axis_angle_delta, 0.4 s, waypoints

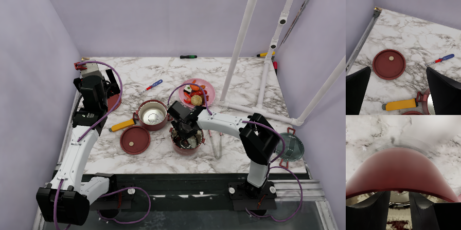R 239 -23 39, 26 14 -96, 52 -85 1, 29. L 362 318 286, 93 24 -27, 27 -96 9, 86. Camera -169 51 972, 49 -2 -87, -1 -100 1

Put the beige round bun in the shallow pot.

right position: 0.1 -0.9 9.4; rotation: -0.62 0.69 -0.37 2.1; gripper: 2.8
left position: 0.0 0.0 0.0
